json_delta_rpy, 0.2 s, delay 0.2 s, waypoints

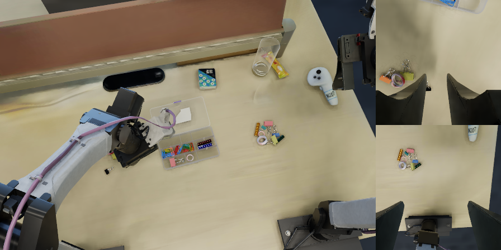R 272 -359 317, 44 -1 -90, -3 -100 0, 87. L 257 156 67, 5 -24 -97, -94 -33 4, 27. Camera 3 43 868, 38 -6 -92, -16 -99 0

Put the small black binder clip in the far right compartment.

{"right": {"position": {"x": 0.2, "y": 0.0, "z": 0.1}, "rotation": {"roll": 0.0, "pitch": -0.1, "yaw": 0.0}}, "left": {"position": {"x": -5.7, "y": 62.8, "z": -3.1}, "rotation": {"roll": 0.5, "pitch": -0.8, "yaw": 1.4}, "grip": 0.32}}
